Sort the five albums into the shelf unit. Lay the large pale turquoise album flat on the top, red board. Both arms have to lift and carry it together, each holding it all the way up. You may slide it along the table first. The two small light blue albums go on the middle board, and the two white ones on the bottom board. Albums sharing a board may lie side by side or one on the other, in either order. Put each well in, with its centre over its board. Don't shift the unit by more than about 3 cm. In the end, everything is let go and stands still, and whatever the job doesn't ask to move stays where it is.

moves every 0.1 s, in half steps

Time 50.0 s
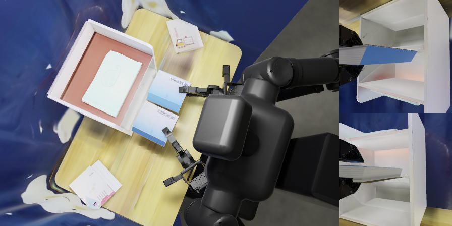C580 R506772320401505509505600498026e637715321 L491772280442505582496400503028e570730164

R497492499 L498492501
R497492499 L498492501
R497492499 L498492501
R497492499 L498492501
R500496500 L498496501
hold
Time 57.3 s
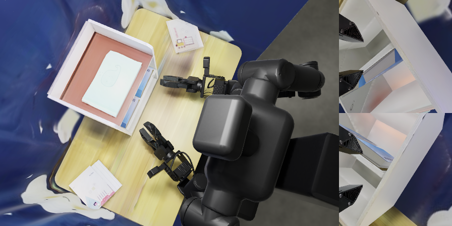C580 R487784337402513517520582553057e624736319 L467784285434502575541418539053e550749171

R507512528535502489500 L495516478476496528500
R507512528537504488500 L495516478475496526505
R507508528535504489500 L494514479476496528505
R507508528535502489505 L495514478474496529500
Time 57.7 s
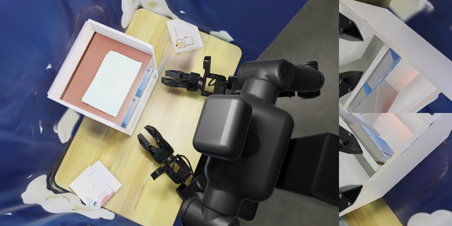C580 R488786343404515523527564572058e624736319 L466786280431501573556437554057e550749171

R508510529535502489505 L493516477476496528500
R506510530537504488505 L493512477476496528500
R505508529538504490500 L493514477476494528500
R505508529536502491500 L494512479476496528500
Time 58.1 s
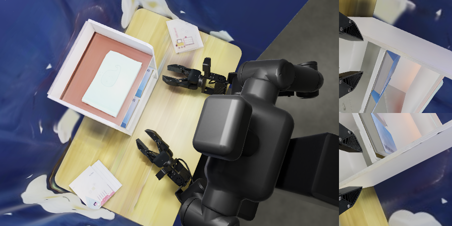C580 R490788348406516529533540586063e623737319 L465787276429499571565460564058e550749172

R508510529535502489500 L494516479476496528500
R508510534535504489500 L490512476476496528500
R509510536535504489500 L490514476476496528500
R512512546535504489505 L491512478474496529500
